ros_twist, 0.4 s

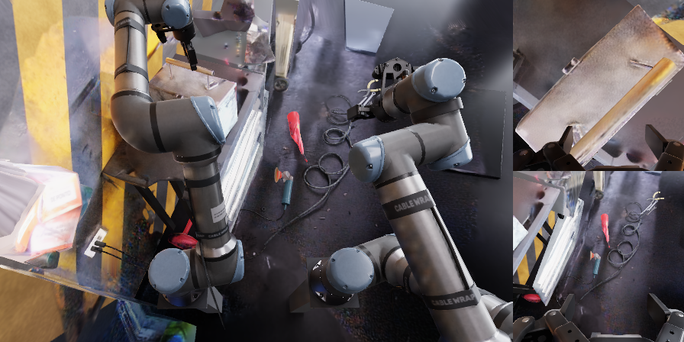R 377 -305 1285, 47 1 -88, 2 -100 0, 88. L 747 258 1166, -1 -1 -100, 93 37 -1, 88. Camera -149 22 1900, 50 -2 -87, 0 -100 1

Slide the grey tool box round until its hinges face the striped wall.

right_twist: {linear: {x: 0.000, y: 0.000, z: 0.000}, angular: {x: 0.00, y: 0.00, z: 0.00}}
right_gripper: {position: 0.088}
left_twist: {linear: {x: -0.001, y: 0.000, z: -0.032}, angular: {x: 0.00, y: 0.00, z: 0.00}}
left_gripper: {position: 0.088}
